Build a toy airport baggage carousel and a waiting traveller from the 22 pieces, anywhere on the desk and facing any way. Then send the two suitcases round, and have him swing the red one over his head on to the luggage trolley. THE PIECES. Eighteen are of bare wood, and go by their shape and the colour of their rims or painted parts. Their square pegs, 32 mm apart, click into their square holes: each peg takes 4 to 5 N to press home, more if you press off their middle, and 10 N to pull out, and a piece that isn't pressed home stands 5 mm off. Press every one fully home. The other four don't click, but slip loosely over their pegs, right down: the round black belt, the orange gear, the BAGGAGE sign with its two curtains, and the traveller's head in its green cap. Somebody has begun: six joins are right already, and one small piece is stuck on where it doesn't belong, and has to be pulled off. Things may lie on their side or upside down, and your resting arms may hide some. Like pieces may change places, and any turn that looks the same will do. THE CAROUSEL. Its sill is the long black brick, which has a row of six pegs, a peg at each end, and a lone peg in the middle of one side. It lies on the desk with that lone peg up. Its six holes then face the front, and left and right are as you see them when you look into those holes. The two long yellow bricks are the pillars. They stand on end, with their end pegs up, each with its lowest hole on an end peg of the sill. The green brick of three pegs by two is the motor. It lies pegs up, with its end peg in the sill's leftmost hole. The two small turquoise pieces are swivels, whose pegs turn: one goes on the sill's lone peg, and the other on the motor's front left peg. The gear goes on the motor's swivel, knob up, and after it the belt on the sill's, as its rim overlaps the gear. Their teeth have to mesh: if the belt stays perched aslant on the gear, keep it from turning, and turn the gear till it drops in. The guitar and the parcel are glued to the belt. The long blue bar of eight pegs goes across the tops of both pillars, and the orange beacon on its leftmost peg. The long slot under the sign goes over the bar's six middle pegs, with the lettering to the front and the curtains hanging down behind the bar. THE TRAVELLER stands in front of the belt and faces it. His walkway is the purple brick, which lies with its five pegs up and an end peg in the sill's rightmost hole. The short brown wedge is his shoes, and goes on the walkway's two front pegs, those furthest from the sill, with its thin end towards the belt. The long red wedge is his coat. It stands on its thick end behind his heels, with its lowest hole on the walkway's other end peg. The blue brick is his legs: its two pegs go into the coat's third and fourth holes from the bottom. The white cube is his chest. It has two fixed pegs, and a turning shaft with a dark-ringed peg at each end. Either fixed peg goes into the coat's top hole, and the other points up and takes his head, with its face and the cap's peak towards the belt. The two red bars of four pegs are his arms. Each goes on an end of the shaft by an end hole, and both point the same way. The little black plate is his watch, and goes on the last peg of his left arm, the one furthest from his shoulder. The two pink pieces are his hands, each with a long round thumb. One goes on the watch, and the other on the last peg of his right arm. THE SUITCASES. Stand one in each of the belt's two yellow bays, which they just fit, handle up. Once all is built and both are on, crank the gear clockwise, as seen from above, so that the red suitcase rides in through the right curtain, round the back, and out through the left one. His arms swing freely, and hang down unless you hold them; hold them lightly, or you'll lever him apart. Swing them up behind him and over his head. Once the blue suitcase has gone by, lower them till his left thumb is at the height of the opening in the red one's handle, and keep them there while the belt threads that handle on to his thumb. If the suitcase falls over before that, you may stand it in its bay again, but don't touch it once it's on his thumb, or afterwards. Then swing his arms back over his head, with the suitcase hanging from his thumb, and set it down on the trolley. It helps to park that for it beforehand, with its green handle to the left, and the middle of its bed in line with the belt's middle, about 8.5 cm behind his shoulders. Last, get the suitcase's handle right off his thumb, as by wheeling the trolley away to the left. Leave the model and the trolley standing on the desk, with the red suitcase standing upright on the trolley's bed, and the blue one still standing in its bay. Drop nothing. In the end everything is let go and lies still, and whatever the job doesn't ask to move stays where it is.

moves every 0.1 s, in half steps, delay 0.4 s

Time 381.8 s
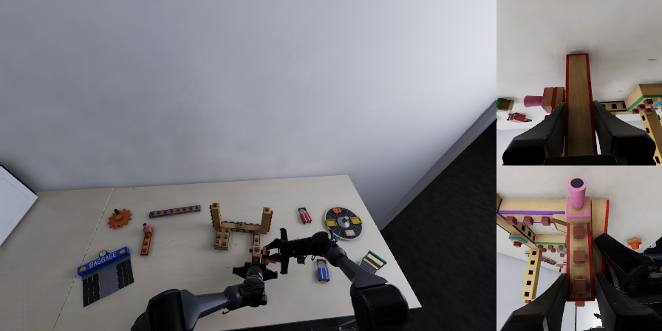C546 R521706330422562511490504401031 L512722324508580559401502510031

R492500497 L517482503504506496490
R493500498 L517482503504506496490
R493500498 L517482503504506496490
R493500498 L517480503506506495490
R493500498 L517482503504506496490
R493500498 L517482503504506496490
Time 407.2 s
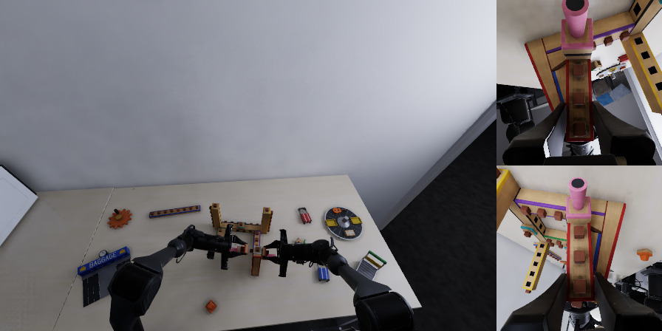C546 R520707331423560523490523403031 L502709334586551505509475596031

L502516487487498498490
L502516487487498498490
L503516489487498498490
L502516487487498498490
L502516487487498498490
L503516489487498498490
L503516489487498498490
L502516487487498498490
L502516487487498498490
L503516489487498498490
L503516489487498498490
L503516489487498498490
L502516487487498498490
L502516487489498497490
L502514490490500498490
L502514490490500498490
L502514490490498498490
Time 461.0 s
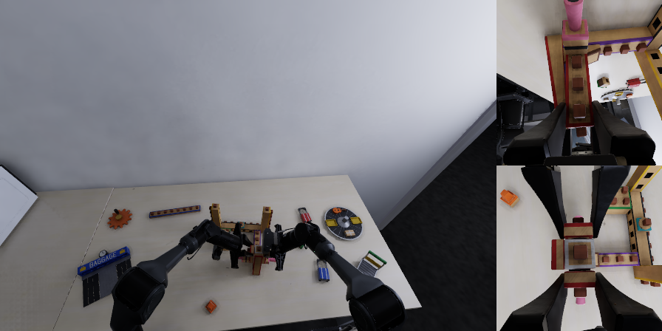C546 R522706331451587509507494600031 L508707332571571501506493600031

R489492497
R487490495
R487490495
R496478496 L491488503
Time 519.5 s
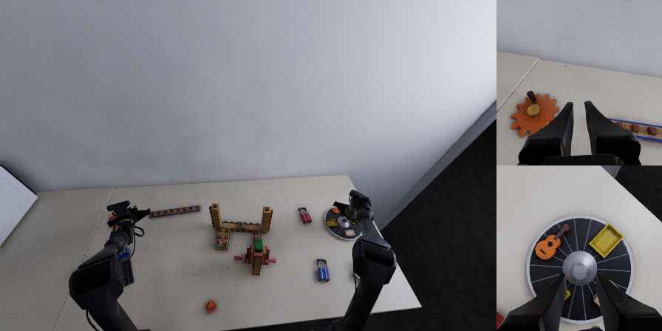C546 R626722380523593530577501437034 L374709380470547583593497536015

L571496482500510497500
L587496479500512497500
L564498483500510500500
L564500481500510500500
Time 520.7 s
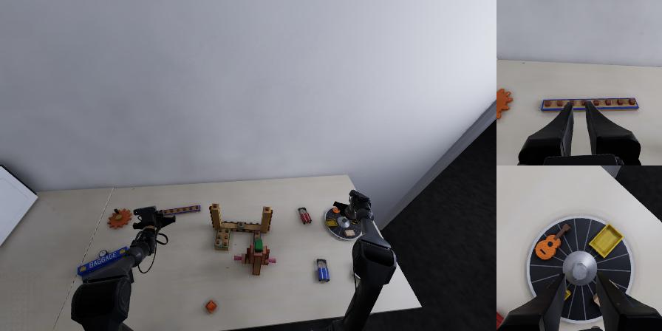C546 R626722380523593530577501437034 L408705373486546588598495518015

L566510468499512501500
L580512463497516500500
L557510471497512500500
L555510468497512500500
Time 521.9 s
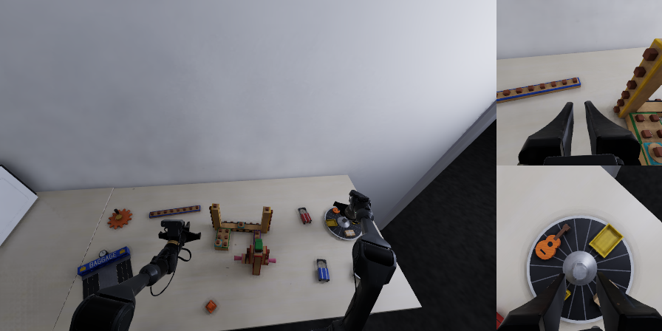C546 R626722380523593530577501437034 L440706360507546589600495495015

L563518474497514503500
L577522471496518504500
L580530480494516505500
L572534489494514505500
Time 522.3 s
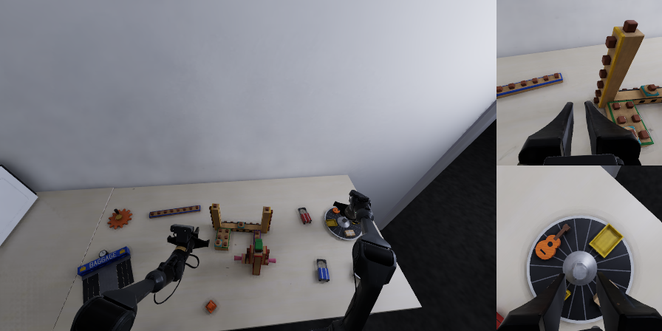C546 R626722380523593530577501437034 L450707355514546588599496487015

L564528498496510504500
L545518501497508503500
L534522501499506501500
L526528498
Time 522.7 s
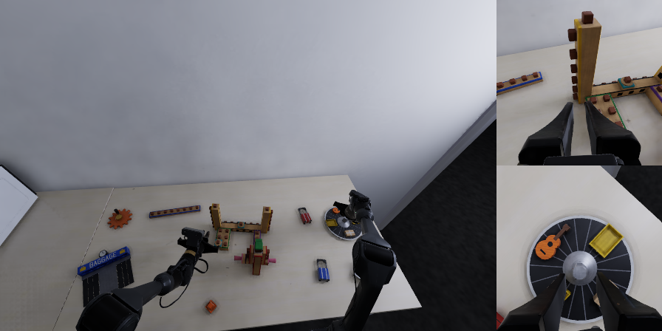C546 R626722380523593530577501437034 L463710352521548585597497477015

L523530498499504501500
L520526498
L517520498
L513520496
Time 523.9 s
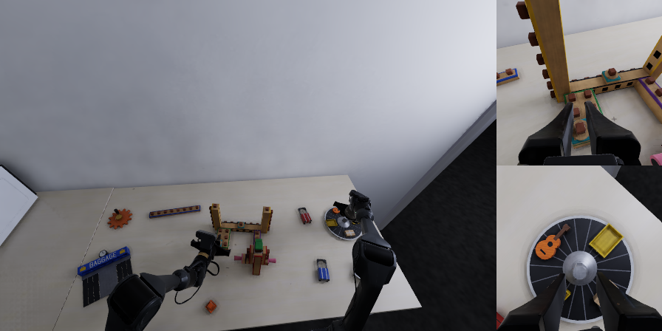C546 R626722380523593530577501437034 L472718353524548584596497474015

L502514490
L503514492
L500514492
L500514492
L500514492
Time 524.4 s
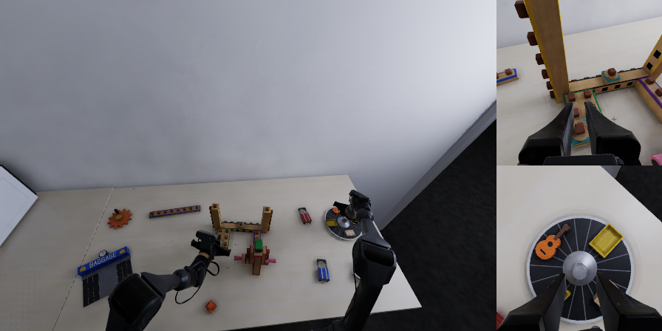C546 R626722380523593530577501437034 L472718353525548584596498473015

L500514492
L500514492
L500514492
L500514492
L500512492
L499512493
L500510494
L500508494
L499506496
L499506496
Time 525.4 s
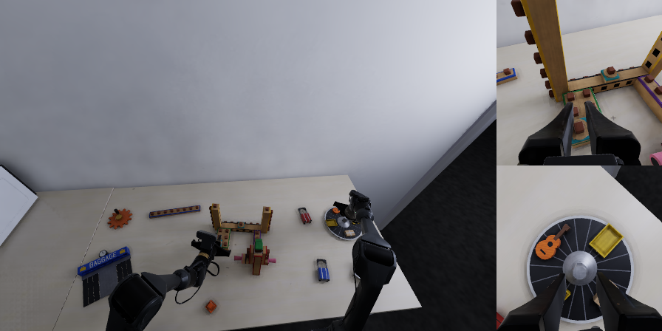C546 R626722380523593530577501437034 L472718353525548584596498473015

L499506496
L499506496
L499506496
L499506496
L500504497
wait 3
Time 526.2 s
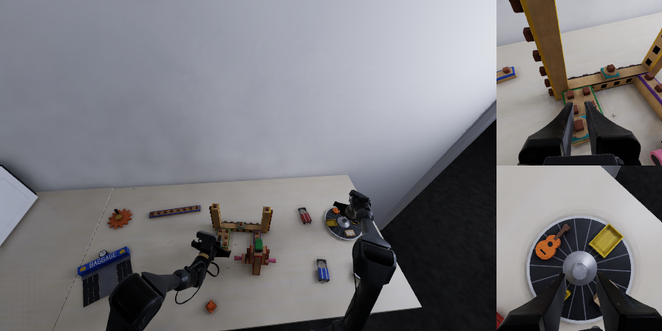C546 R626722380523593530577501437034 L472719352525549583596498472015

R494488497 L499494490
R489478494 L495490480
R490480495 L494476479496502498500
R490484495 L493460484493502496500
R496500498 L492446491486504494500
R503510500 L490438495483506494500
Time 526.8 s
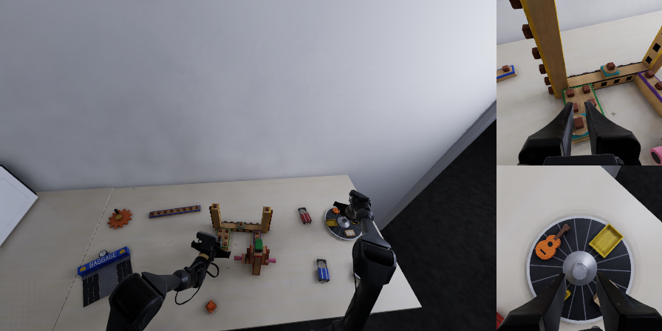C546 R626722380523593530577501437034 L472720351525550583596499471015

R500510500 L482428495483508497500
R497508500 L476420489482512501500
L468418481483512505500
L461418473484512507500
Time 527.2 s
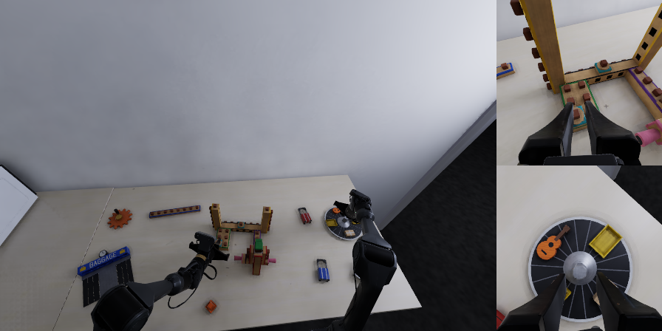C546 R626721380523593530577501436034 L471714347529556578595494469015

L469440479490508507500
L464446476491504508500
L453444473491500511500
L448444474493498510500
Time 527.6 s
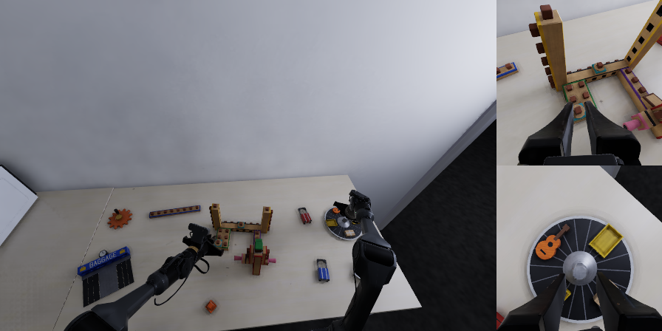C546 R626722380523593530577501436034 L467702344533565569593492464015

L443444469493496510500
L439446464491494511500
L439446461491494514500
L438448457492492515500
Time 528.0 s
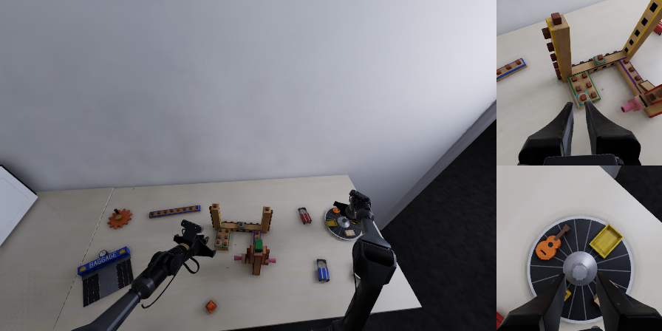C546 R626722380523593530577501437034 L460695339530571564592496461015

L436450453493490513500
L439452453493490513500
L442456453493490513500
L448460456494490511500
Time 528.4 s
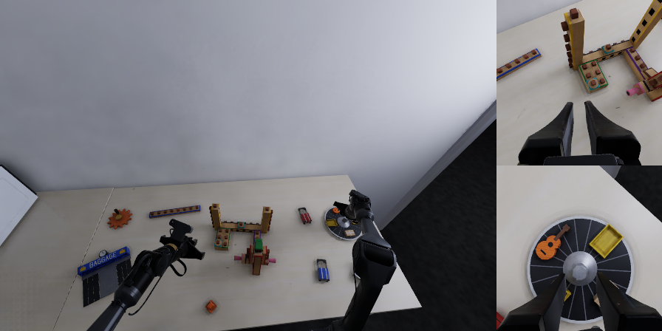C546 R626722380523593530577501437034 L451688333523577560593501464014

L453464459495490510500
L470472474498492504500
L474474478500492503500
L477476481500492503500
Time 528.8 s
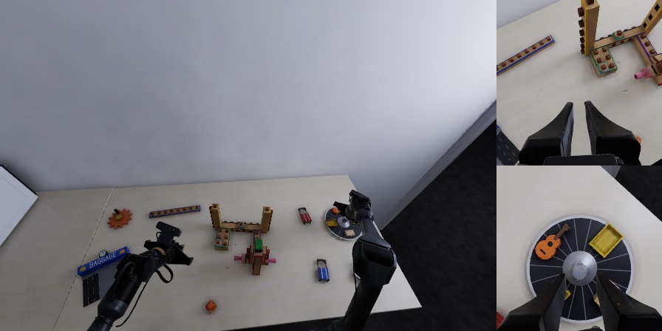C546 R626722380523593530577501437034 L441683325514582556594506468014

L478474480500494503500
L481476482501494501500
L485478487
L486480488501496501500
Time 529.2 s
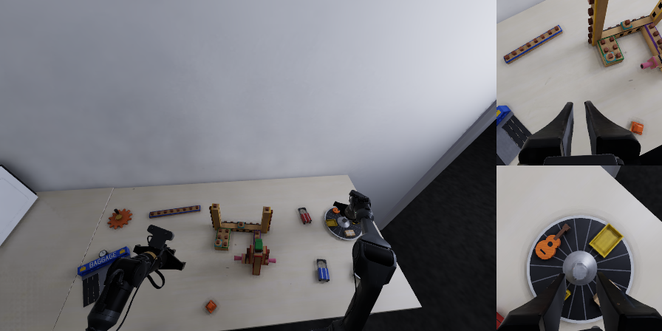C546 R626722380523593530577501437034 L437680320509584554595508470014

L485480490
L486480488503496503500
L488480490
L492482494
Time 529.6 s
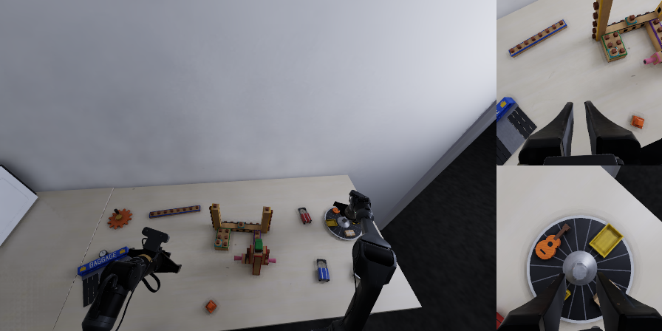C546 R626722380523593530577501437034 L434679317507585552596509473014

L494484497
L497484500
L497486500
L499486501
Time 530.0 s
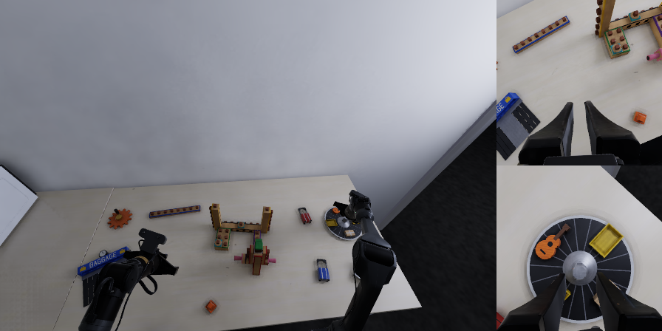C546 R626722380523593530577501437034 L433678316505585552596510473014

L497486503
L497486503
L497486503
L499486501
L499486501
L499486501
L497486503
L497486503
L499488501
L499488501
L499488501
L497490500
L497490500
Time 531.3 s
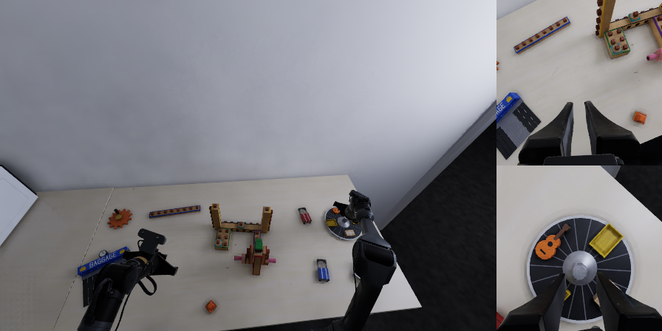C546 R626722380523593530577501437034 L432677316505585553596511474014

L497492500
L500492500
L500492500
L500492500
L499492501
L499492501
L499492501
L494492514504494499534
L491492528504492499534
L482494550507486499520
L472494570513484499500
L465502582513480499500
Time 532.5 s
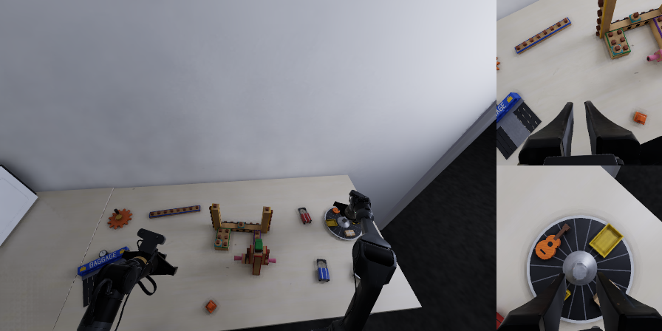C546 R626722380523593530577501437034 L432677316505585553596511474028

L461504587514480500500
L461502581513482499500
L457504579513482499500
L454504579516482499500
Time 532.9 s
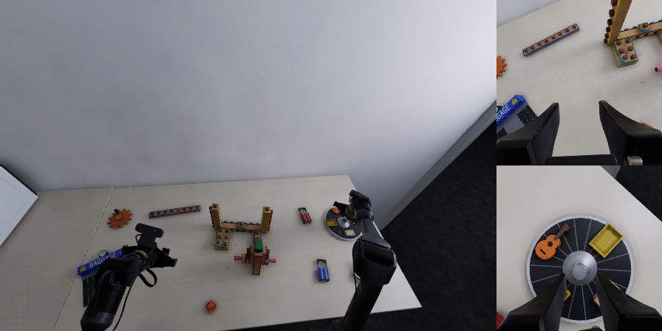C546 R626722380523593530577501437034 L429677324501583556598511482048

L454506579516482499500
L448510579514482500500
L444510578514482500500
L444512575514482500500
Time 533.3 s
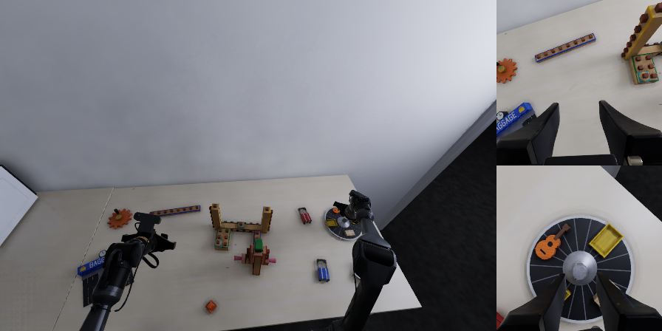C546 R626722380523593530577501437034 L422680336495580560599512492048

L441514572516482502500
L439516569516484502500
L439516566514484500500
L435518562514484500500
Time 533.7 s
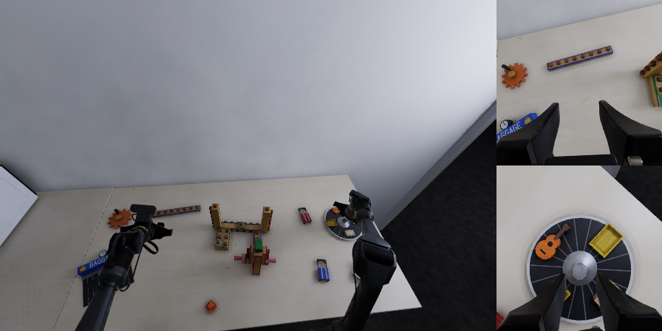C546 R626722380523593530577501437034 L414683348489577563599512503048

L433518560517484500500
L432520556516484502500
L430522555516484502500
L429524553516486502500
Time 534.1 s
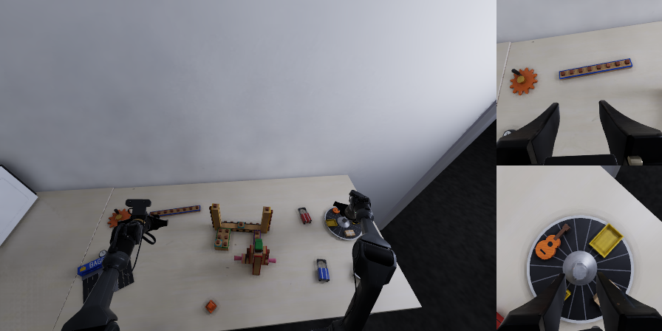C546 R626722380523593530577501437034 L404688358483573566598512512048

L429526550517486500500
L429528547516488499500
L428530543516488499500
L429530542516488499500
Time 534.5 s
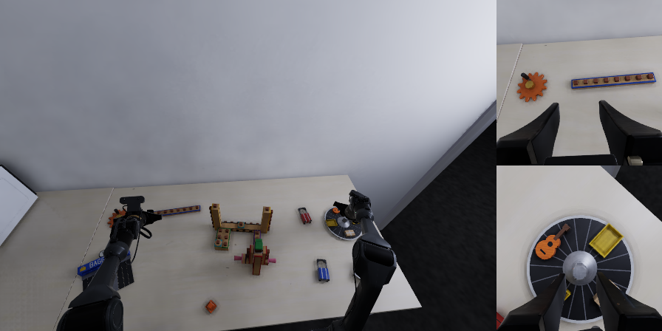C546 R626722380523593530577501437034 L393694366476569568597512521048

L430532536517488500500
L427534533517486500500
L427536530517486500500
L427536528517486498500
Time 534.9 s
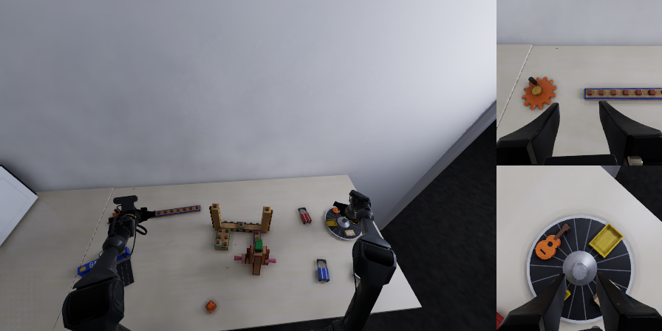C546 R626722380523593530577501437034 L382701372472565570595511528048

L426538523518486499500
L427538519517488498500
L426540515517488500500
L426542512517488500500
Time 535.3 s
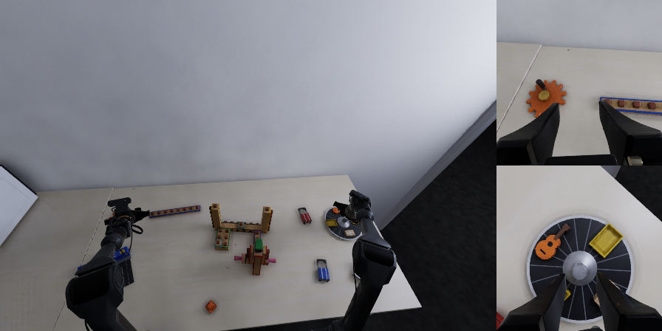C546 R626722380523593530577501437034 L371709376467561572593508535048

L430540511517490500500
L435540507517490500500
L440536504516490499500
L449530504514492500500
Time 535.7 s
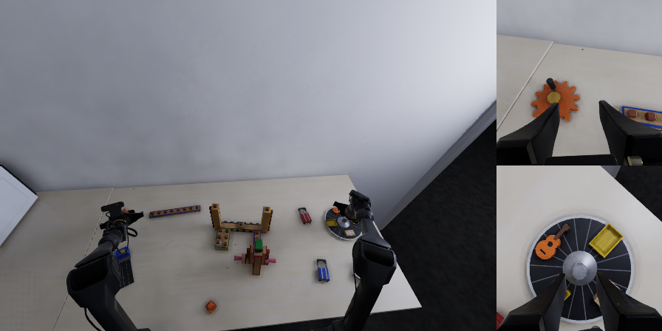C546 R626722380523593530577501437034 L360718378463557574591505542048

L463518505511496500500
L474512511510498502500
L478510515508498500500
L481510515507498502500
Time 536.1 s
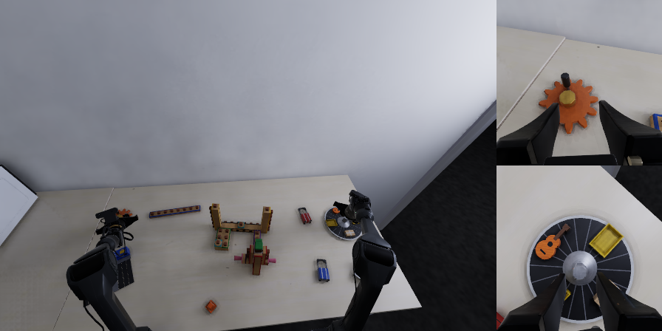C546 R626722380523593530577501437034 L351727378460553575588501547048

L483510514506498500500
L483506511
L487504512
L488502514
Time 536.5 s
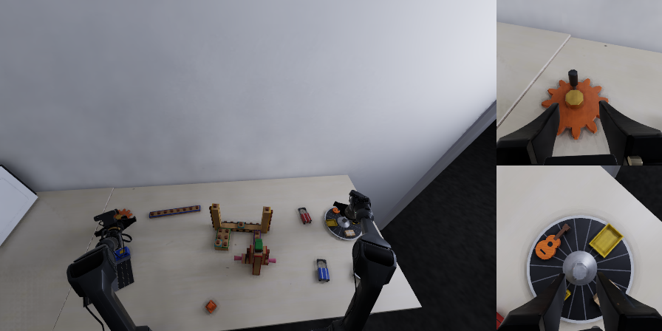C546 R626722380523593530577501437034 L348731379459551576588499548048

L491504514
L493502513
L493498510
L493494507
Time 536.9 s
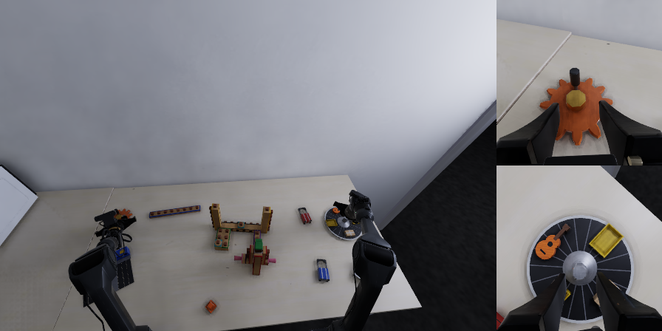C546 R626722380523593530577501437034 L347733381459551576588499548048

L494490505
L493490504
L493492504
L493492504
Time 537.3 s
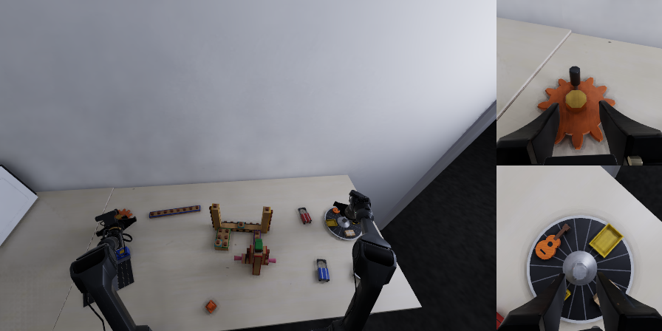C546 R626722380523593530577501437034 L346734381459551576588499548048

L496492504
L496490504
L494490503
L494490503
L494490503
L494490503
L494492503
L496492504
L497494503
L497496503
L496496501
L496496501
L496496501
